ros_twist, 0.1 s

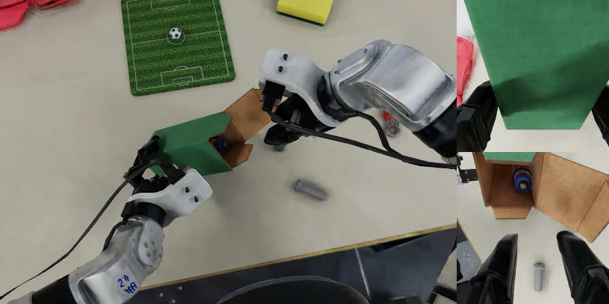R 312 -79 157, 12 53 -84, 84 -51 -20, 34. L 329 74 71, 83 -33 -44, -55 -43 -72, 64. Camera 103 28 672, 34 -7 -94, -20 -98 0

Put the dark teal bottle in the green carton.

right_twist: {linear: {x: 0.026, y: -0.066, z: -0.047}, angular: {x: -0.25, y: -0.18, z: 0.10}}
right_gripper: {position: 0.034}
left_twist: {linear: {x: 0.000, y: 0.000, z: 0.000}, angular: {x: 0.00, y: 0.00, z: 0.00}}
left_gripper: {position: 0.023}
